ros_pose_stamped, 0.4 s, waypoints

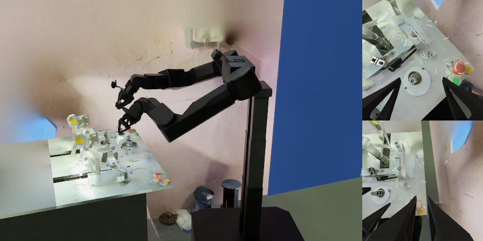R 702 -201 146, 58 13 -81, 23 -97 1, 23. L 666 -56 75, 54 -21 -81, -35 -94 0, 88. Base. Camera 458 1856 812, -4 -94 -34, -100 4 0
right_pose: {position: {x: 0.7023, y: -0.2008, z: 0.1456}, orientation: {x: -0.944, y: -0.111, z: -0.309, w: 0.032}}
right_gripper: {position: 0.0225}
left_pose: {position: {x: 0.6661, y: -0.0561, z: 0.0752}, orientation: {x: 0.937, y: -0.169, z: 0.300, w: 0.057}}
left_gripper: {position: 0.0880}
base: {forward: 0.0000, left: 0.0000, turn_left: 0.000}

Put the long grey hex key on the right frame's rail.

right_pose: {position: {x: 0.7011, y: -0.2003, z: 0.1432}, orientation: {x: -0.945, y: -0.111, z: -0.307, w: 0.034}}
right_gripper: {position: 0.0239}
left_pose: {position: {x: 0.6531, y: -0.0524, z: 0.1241}, orientation: {x: 0.932, y: -0.185, z: 0.307, w: 0.059}}
left_gripper: {position: 0.0898}
